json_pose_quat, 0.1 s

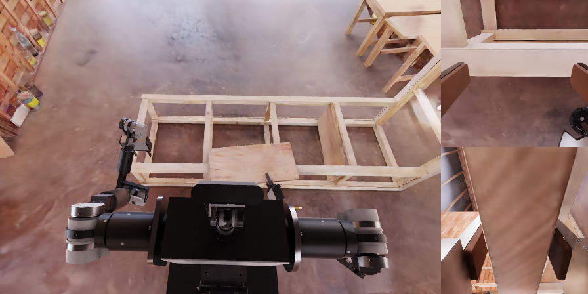R 399 -245 319, 94 34 0, 0 0 -100, 32. L 477 477 409, -4 0 -100, 1 -100 0, 74. Camera -108 8 1582, 48 2 -87, 3 -100 0
{"right": {"position": [0.399, -0.245, 0.319], "rotation": [0.579, -0.576, 0.407, -0.408], "gripper": 0.032}, "left": {"position": [0.477, 0.477, 0.409], "rotation": [0.002, 1.000, 0.006, -0.019], "gripper": 0.074}}

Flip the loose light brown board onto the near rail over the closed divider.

{"right": {"position": [0.402, -0.245, 0.319], "gripper": 0.031}}
